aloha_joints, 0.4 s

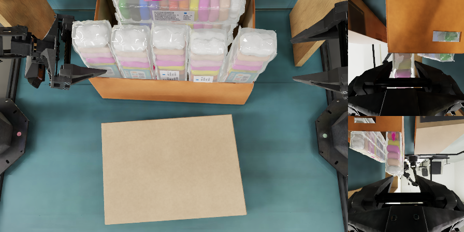R joints -43 -52 44 41 55 129, 80 -225 308, 6 84 -54, -100 6 -2, 64. L joints 46 -21 58 -96 38 -61, 143 151 183, 4 -91 -41, 100 5 0, 60. Camera -157 -17 795, 27 1 -96, 1 -100 -1
[0.800, -0.367, 1.014, -1.682, 0.672, -1.063, 0.93, -0.754, -0.907, 0.771, 0.712, 0.965, 2.245, 0.99]

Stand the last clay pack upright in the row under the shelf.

[0.805, -0.386, 1.015, -1.647, 0.683, -1.079, 1.00, -0.754, -0.907, 0.771, 0.712, 0.965, 2.245, 1.00]
